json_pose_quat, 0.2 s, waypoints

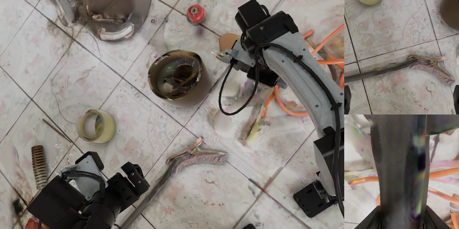R 317 -214 137, 6 2 -100, 45 -89 1, 38. L 276 208 310, 45 0 -90, 0 -100 1, 98. Camera 118 -82 868, 34 17 -92, -53 -77 -34
{"right": {"position": [0.317, -0.214, 0.137], "rotation": [0.003, -0.972, -0.232, -0.029], "gripper": 0.038}, "left": {"position": [0.276, 0.208, 0.310], "rotation": [0.002, 0.974, 0.002, 0.229], "gripper": 0.098}}

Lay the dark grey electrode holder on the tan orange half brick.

{"right": {"position": [0.357, -0.224, 0.132], "rotation": [0.011, -0.972, -0.233, -0.039], "gripper": 0.000}}
